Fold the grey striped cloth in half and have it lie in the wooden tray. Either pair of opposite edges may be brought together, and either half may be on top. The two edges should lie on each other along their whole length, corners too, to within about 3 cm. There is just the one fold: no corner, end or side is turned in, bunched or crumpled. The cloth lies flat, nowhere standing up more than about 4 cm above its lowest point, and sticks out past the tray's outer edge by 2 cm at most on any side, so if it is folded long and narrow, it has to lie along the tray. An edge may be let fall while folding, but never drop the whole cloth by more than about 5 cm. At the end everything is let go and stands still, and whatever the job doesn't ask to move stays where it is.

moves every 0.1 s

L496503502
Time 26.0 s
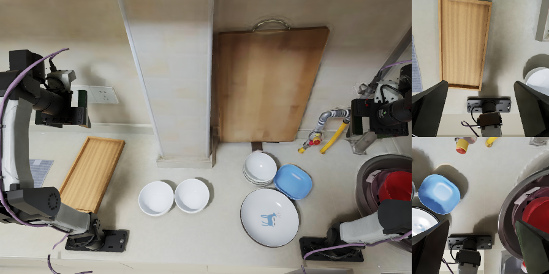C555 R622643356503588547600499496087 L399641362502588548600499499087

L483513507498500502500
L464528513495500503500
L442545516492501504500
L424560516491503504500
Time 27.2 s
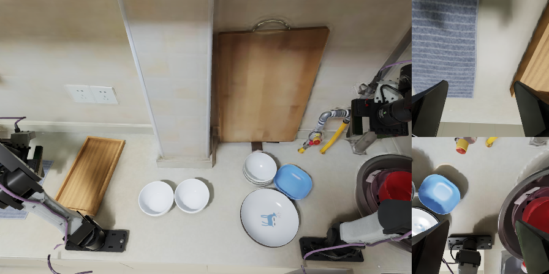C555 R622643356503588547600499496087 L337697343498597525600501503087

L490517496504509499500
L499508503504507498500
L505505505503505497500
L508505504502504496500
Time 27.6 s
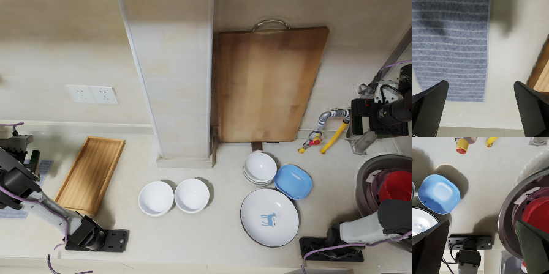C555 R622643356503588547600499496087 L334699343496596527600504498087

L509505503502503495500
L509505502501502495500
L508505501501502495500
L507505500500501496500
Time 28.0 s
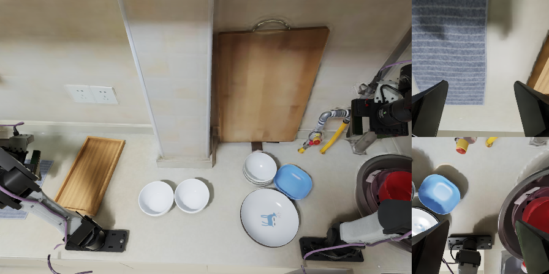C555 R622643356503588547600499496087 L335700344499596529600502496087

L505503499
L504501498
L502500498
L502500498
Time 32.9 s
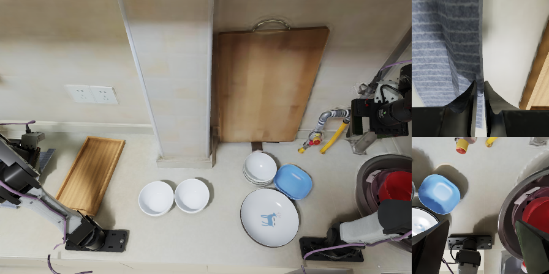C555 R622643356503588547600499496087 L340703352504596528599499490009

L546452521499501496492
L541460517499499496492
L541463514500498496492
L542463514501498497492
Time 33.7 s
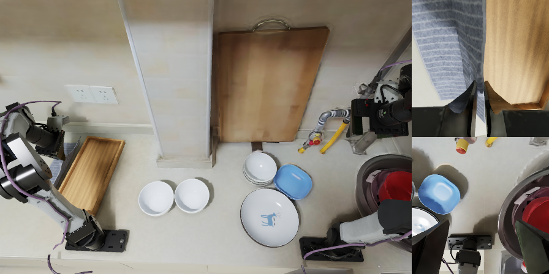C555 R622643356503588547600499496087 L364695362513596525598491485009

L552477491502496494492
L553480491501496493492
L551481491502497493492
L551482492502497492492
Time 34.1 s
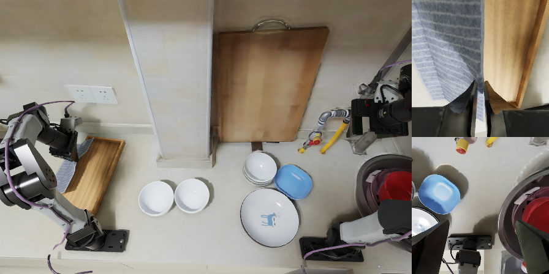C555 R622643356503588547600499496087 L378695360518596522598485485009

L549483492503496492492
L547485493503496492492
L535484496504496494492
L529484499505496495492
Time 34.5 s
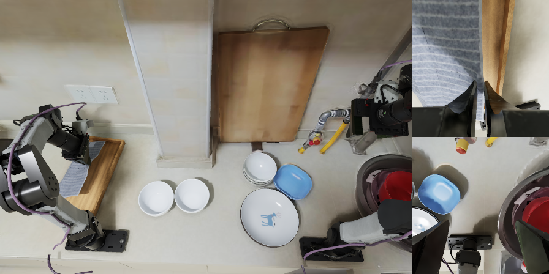C555 R622643356503588547600499496087 L389695358523595520597479487009

L526485500505497496492
L527485499505497496492
L524485499505498496492
L520484500506497496492
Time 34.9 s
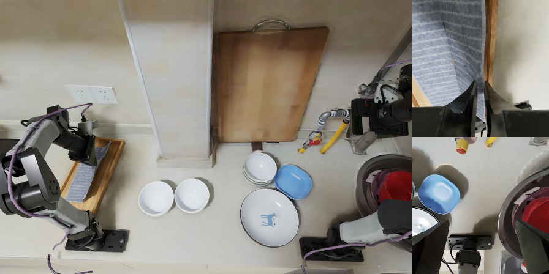C555 R622643356503588547600499496087 L395696357526595520596477488009

L517484501506498496492
L517484501506498497492
L517484501505499497492
L517484500505499497492
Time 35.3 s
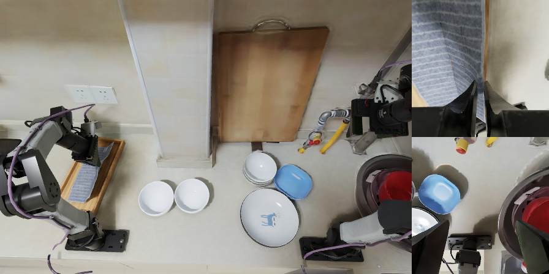C555 R622643356503588547600499496087 L398697357527594520596475488009

L515484500505498497492
L512484500506498498492
L510483500506498498492
L508483501506499498492
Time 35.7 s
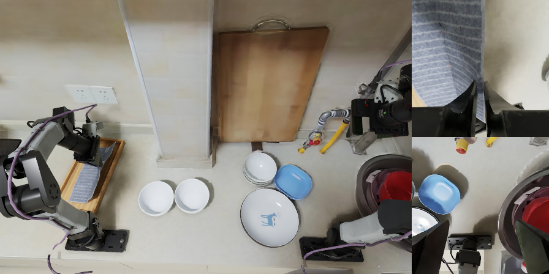C555 R622643356503588547600499496087 L400697357528594520596474489009

L508483501505499498492
L508483500505499498492
L508483500505499498492
L506485501505500499492
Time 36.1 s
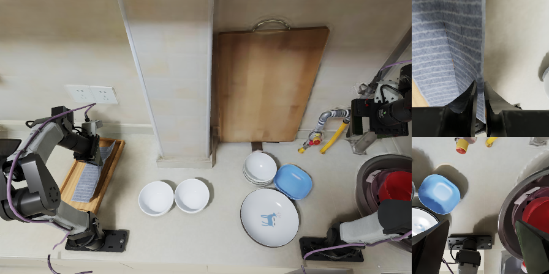C555 R622643356503588547600499496087 L401694357528593524596474488009

L505490500503500499492
L503495499
L501498498
L500499498
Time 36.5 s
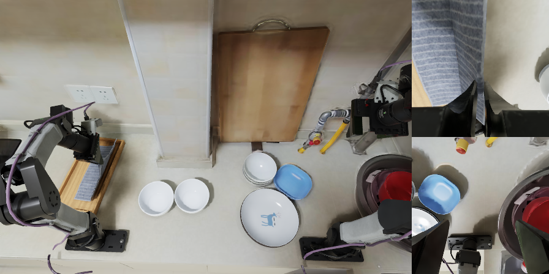C555 R622643356503588547600499496087 L402693357529592526596473488009

hold
hold
L487501501499500497492
L475502503499500493492
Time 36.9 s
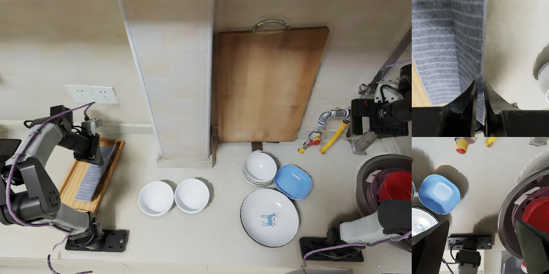C555 R622643356503588547600499496087 L401692357530592525595472488009

L463506506499500489492
L456511507498502487492
L465512504499504488492
L469516503499506488492
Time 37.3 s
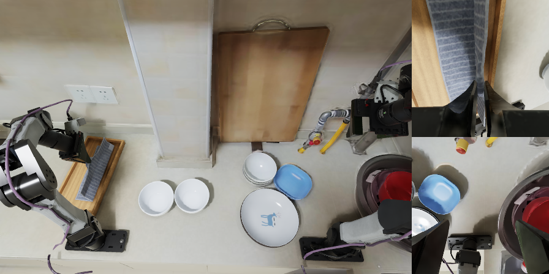C555 R622643356503588547600499496087 L388695359539589525592461493009

L472517502500506488492
L472520502499505488492
L482516499499504491492
L487514497500504492492
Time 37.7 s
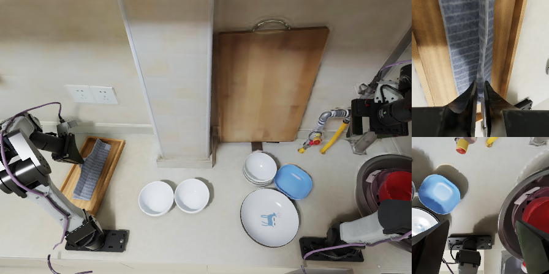C555 R622643356503588547600499496087 L380700361547585523588453491009

L490512497500503493492
L488514498499502493492
L488515498498501493492
L490514497498502494492
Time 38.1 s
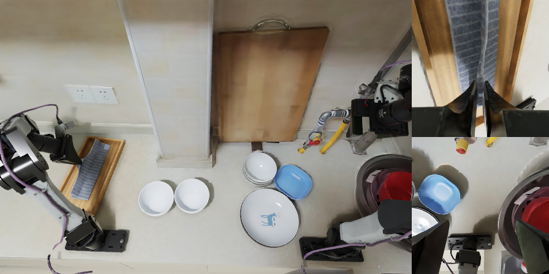C555 R622643356503588547600499496087 L376702362551583523586450490009

L492512497498502494492
L493511496498501494492
L493511496498501494492
L493512495498501494492
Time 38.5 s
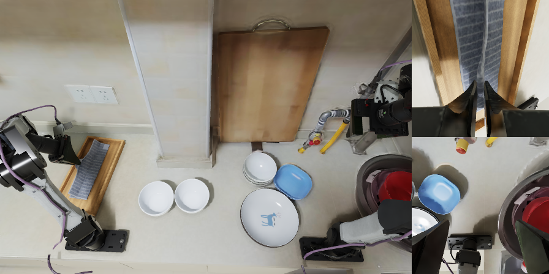C555 R622643356503588547600499496087 L374704362553582523585448489009

L495510495498501494492
L497509495498501495492
L499507495498501496492
L500506494498501496492
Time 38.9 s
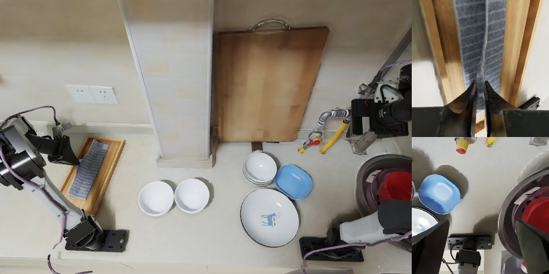C555 R622643356503588547600499496087 L373705362554581523584447489009

L500506494498500496492
L500506494498500496492
L500506495498500496492
L500504496498500497492
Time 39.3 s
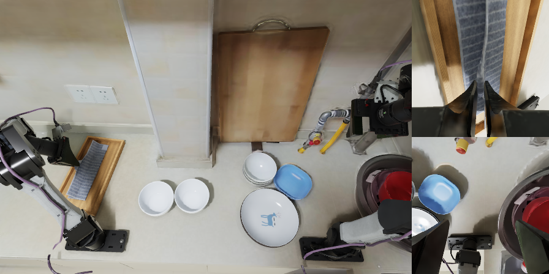C555 R622643356503588547600499496087 L373706362556580523583445489009

L501503497
L502501498
hold
hold
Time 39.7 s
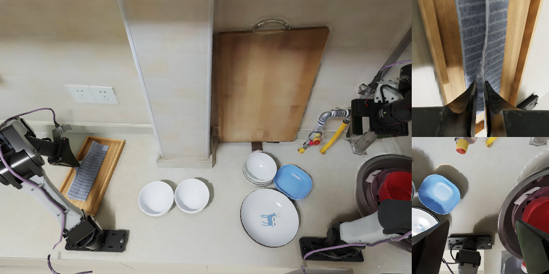C555 R622643356503588547600499496087 L373706361557579522582444490009

L500501500500500500522
L500501500500500501522
L500501500500500501519
hold
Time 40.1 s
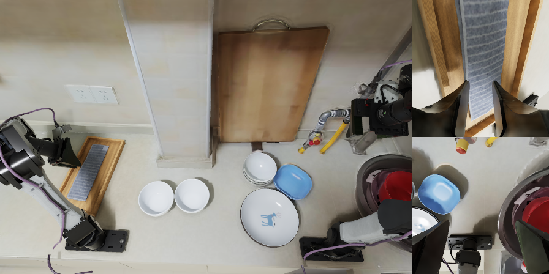C555 R622643356503588547600499496087 L373706361557579522582444490030

hold
hold
hold
L495481501502500507500
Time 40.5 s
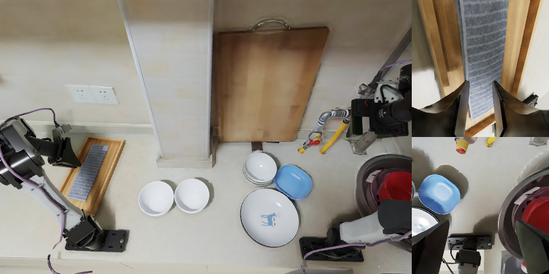C555 R622643356503588547600499496087 L373706361557579522582444490030

L489462501504499514500
L483444502506498521500
L479428503508497526500
L484443503506497520500
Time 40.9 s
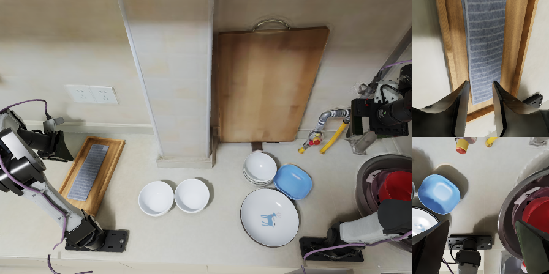C555 R622643356503588547600499496087 L368693362543586528590459487030

L492466500502498512500
L498488497498499505500
L499495497498499503500
L499495499499499503500
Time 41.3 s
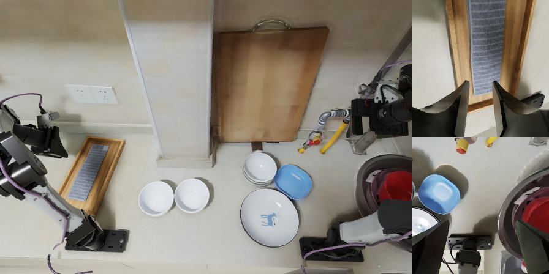C555 R622643356503588547600499496087 L367688362538588529593464488030

L499495500
L499495501
L499495501
L499495501
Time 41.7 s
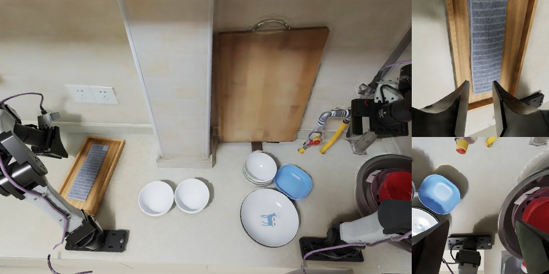C555 R622643356503588547600499496087 L367688361537589528593465489030

L499495501
L499495502
L499495502
L499497502
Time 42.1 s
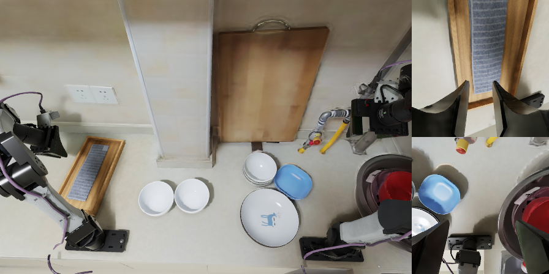C555 R622643356503588547600499496087 L367687361536589529593466489030

hold
hold
hold
hold
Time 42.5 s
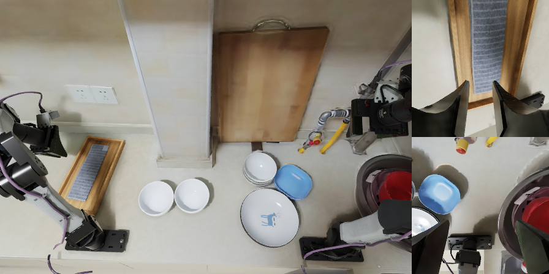C555 R622643356503588547600499496087 L367687362536589529593466489030

hold
hold
hold
hold
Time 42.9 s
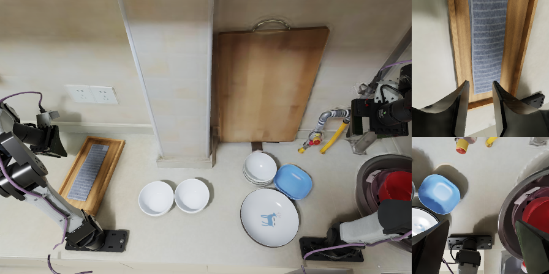C555 R622643356503588547600499496087 L367687362536589529593466489030

hold
hold
hold
hold
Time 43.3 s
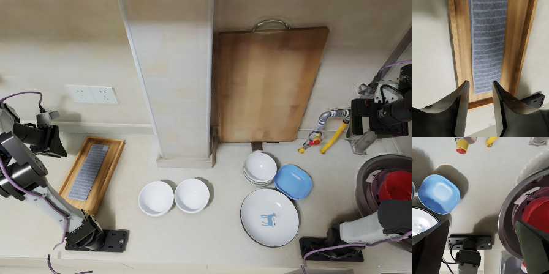C555 R622643356503588547600499496087 L367687362536589529593466489030

done
